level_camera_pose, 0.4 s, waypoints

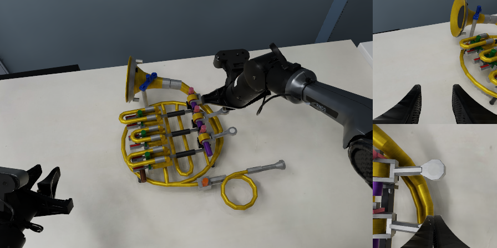R 101 613 465, -20 92 33, 96 12 24, 0. L -269 541 245, 13 42 90, 99 0 -14, 31. Camera 736, 0 83 55, 100 0 0
R525653366480592533596512524000 L433635311513542590599500486031

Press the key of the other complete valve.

R525651365480591535596511526000 L433635311513543590599500486031
